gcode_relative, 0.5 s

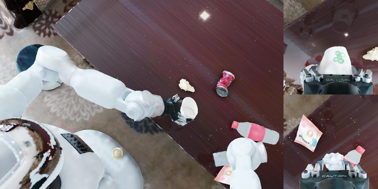R 487 -402 635, 29 -17 -94, 61 79 4, 48. L 478 -148 589, 55 -48 -68, 53 83 -16, 82. Camera 177 -161 1765, 18 17 -97, 69 -72 0

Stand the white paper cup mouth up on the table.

T1 G91 G1 X-10.5 Y142.7 Z6.9 A20.2 B26.6 C-0.8 S47.5
T2 G91 G1 X6.5 Y-52.4 Z-32.3 A5.5 B-5.3 C-7.5 S79.7
